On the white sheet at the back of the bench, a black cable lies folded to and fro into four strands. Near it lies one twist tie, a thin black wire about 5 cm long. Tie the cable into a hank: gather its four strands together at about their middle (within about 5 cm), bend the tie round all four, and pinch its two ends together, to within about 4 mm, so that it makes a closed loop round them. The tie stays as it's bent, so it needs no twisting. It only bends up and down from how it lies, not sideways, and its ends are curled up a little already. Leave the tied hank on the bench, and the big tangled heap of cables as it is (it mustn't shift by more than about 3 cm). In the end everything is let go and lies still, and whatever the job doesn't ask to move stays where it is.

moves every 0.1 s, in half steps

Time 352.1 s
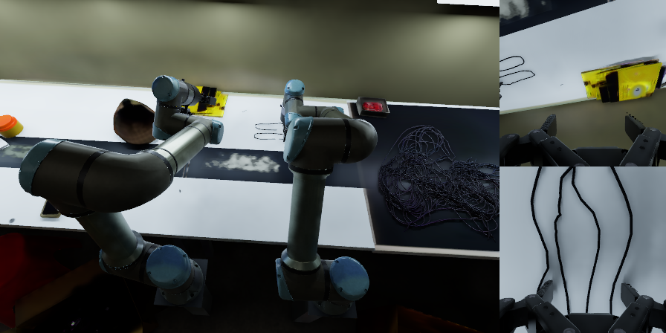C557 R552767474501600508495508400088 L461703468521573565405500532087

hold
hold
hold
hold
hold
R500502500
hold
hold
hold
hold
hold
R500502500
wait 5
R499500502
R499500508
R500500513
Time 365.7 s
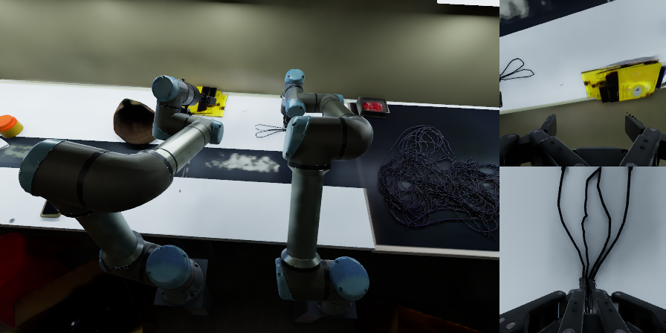C557 R553764481500600500494500400006 L461703468521573565405500532087

hold
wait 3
R499498497500500500490
hold
hold
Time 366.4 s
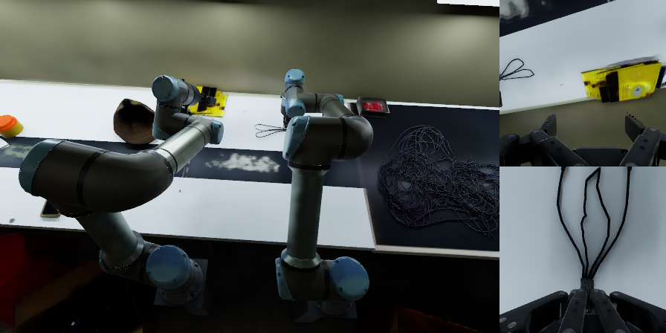C557 R553764481500600500494500400002 L461703468521573565405500532087

hold
hold
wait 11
R500496500
R500492500
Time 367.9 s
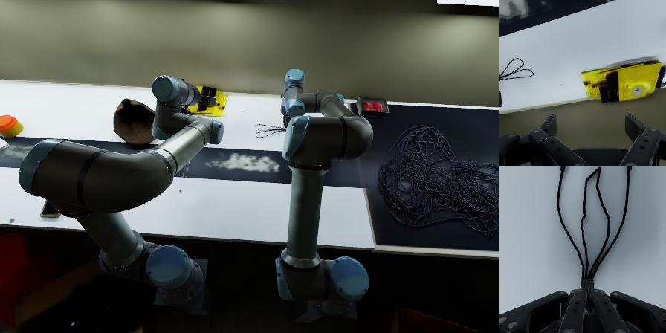C557 R553764481500600500494500400002 L461703468521573565405500532087

R500490500
R500488500
R499488502500500500514
R499490502500500500513
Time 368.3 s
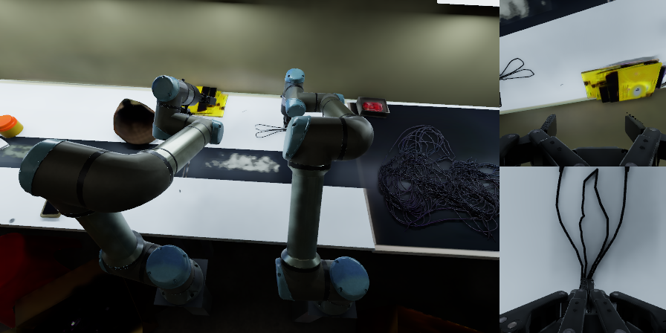C557 R553763480500600499494499400007 L461703468521573565405500532087

R499492504500500500526
R499494502502500501516
R499494504502500501521
R499496502502500501510
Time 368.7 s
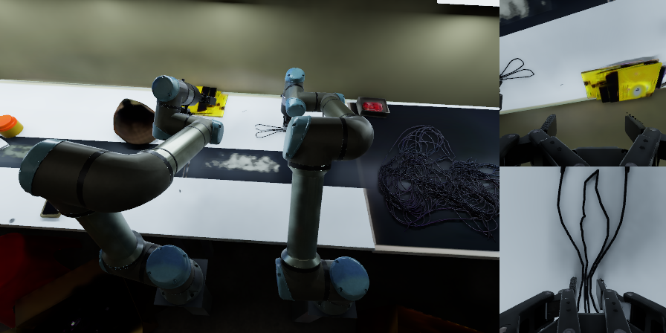C557 R553763481500600500494500400032 L461703468521573565405500532087

R499498502500500500508
hold
hold
hold
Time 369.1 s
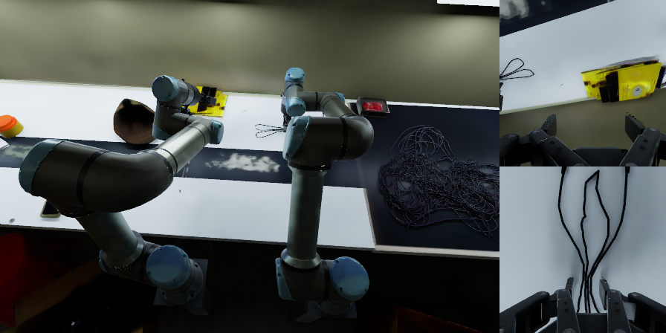C557 R553762481500600500494500400036 L461703468521573565405500532087

hold
R500502500
R500504500
R500506500
R500508500
R500508500
R500508500
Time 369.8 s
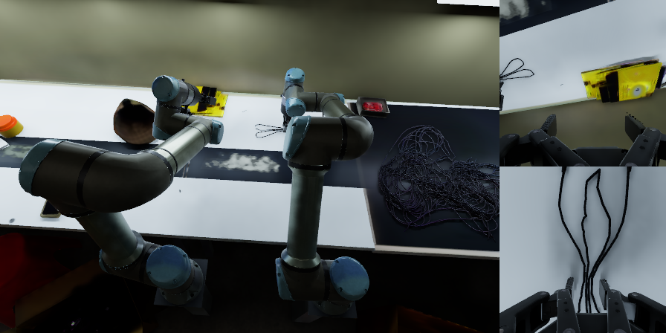C557 R553763481500600500494500400036 L461703468521573565405500532087

R500506500
R500506500
R500506500
R501508498
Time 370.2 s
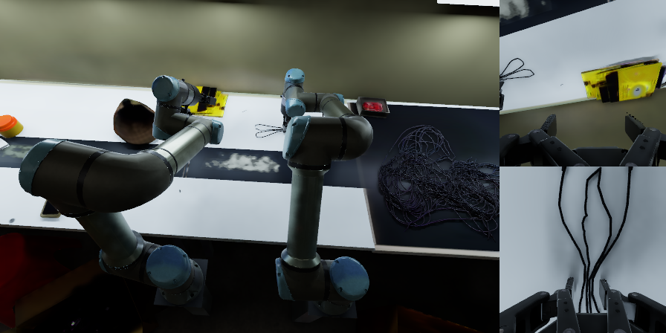C557 R553764481500600500494500400036 L461703468521573565405500532087

R501506498
R501504498
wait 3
R500504500
hold
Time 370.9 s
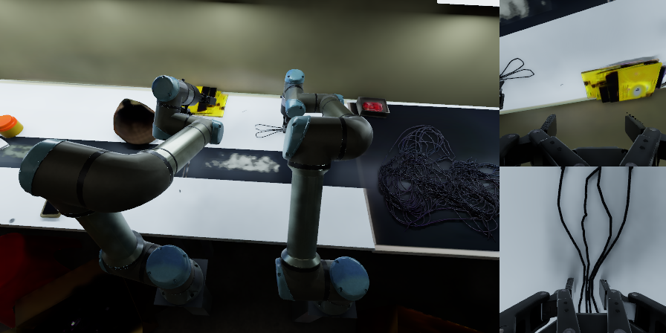C557 R553765481500600500494500400036 L461703468521573565405500532087

hold
hold
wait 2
R500498500500500500494
R500498500500500500494
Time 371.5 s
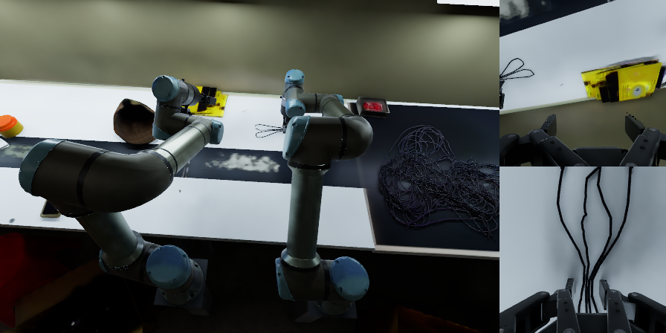C557 R553765481500600500494500400034 L461703468521573565405500532087

R500498500500500500494
hold
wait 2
R500500500500500500491
R500500500500500500491
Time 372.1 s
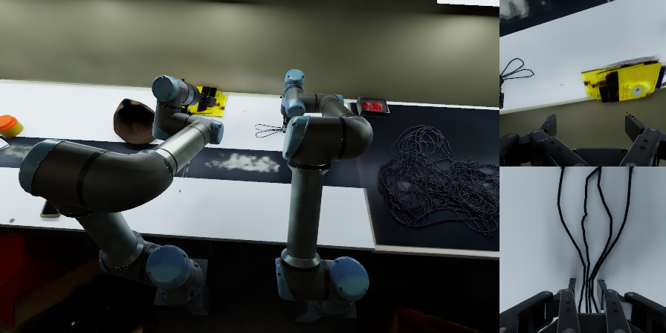C557 R553765481500600500494500400026 L461703468521573565405500532087

R500500500500500500491
hold
hold
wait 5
R501500498500500500492
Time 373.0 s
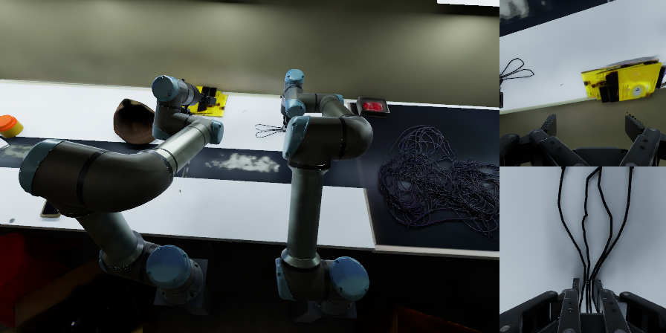C557 R553765481500600500494500400021 L461703468521573565405500532087

R501500498500500500492
R501500498500500500492
hold
hold
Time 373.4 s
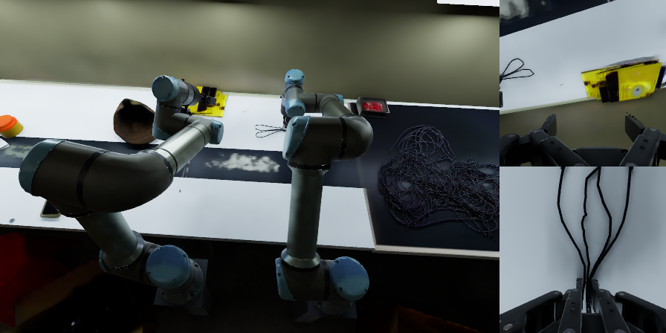C557 R553765481500600500494500400013 L461703468521573565405500532087

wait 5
R500500500500500500493
R500500500500500500493
R500500500500500500493
hold
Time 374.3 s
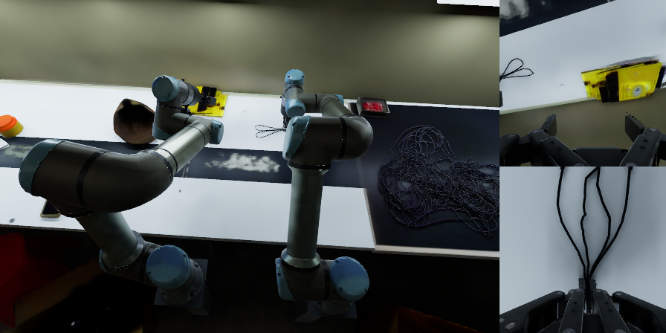C557 R553765481500600500494500400007 L461703468521573565405500532087

hold
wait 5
R500500500500500500493
R500500500500500500493
R500500500500500500493
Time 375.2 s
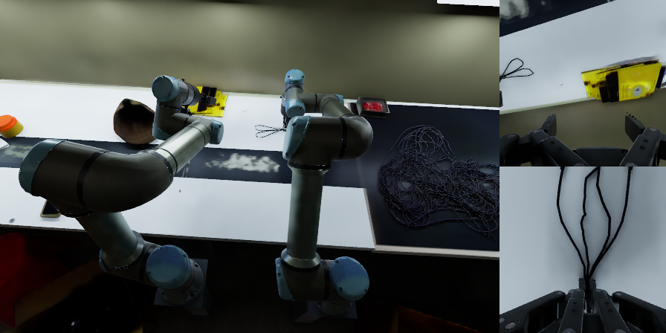C557 R553765481500600500494500400007 L461703468521573565405500532087

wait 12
R500488500
R500476500
R499466502
R501462504
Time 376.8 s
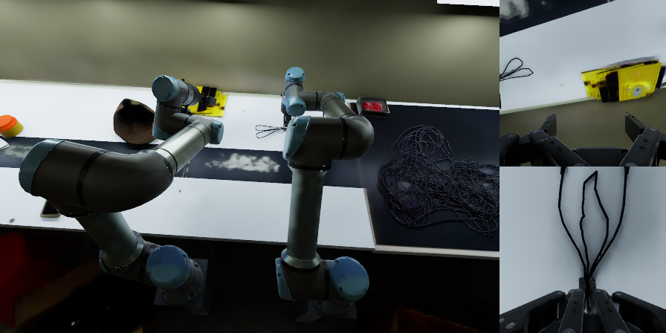C557 R553761481500600500494500400007 L461703468521573565405500532087

R501462503
R501462503
R501462503
R499462504
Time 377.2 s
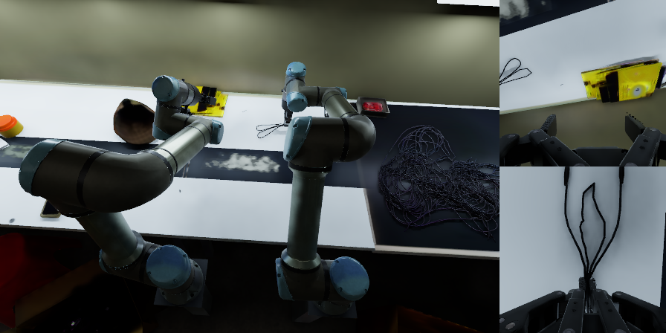C557 R553755481500600500494500400007 L461703468521573565405500532087

R499462502
R499462502
R499474502
R499486504
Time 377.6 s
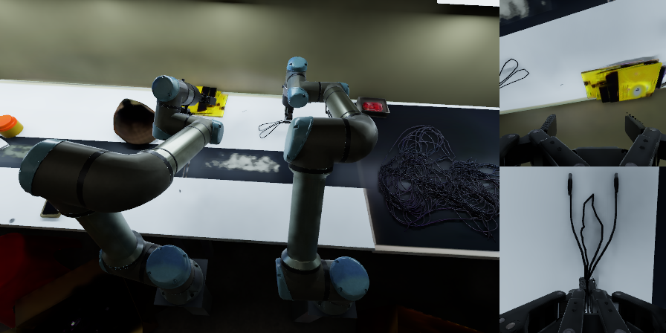C557 R553750481500600500494500400006 L461703468521573565405500532087

R499496504
R499496502
hold
hold
hold
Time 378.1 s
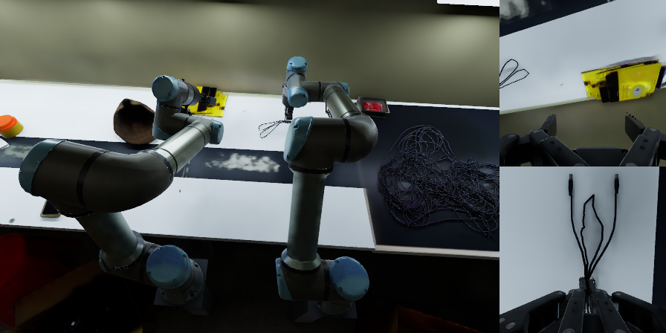C557 R553750481500600500494500400006 L461703468521573565405500532087

hold
hold
hold
hold
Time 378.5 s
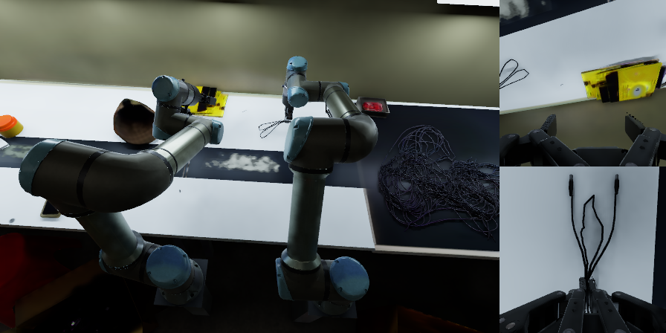C557 R553750481500600500494500400006 L461703468521573565405500532087

hold
hold
hold
hold
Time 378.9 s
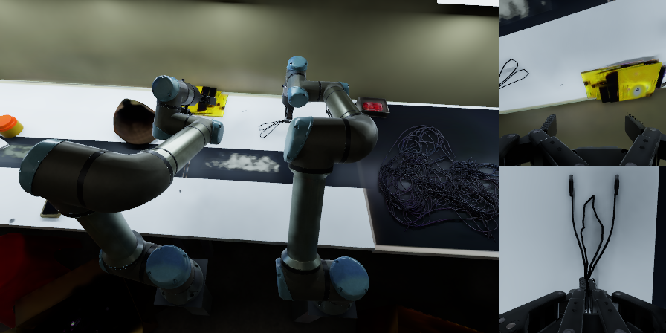C557 R553750481500600500494500400006 L461703468521573565405500532087

hold
hold
hold
hold
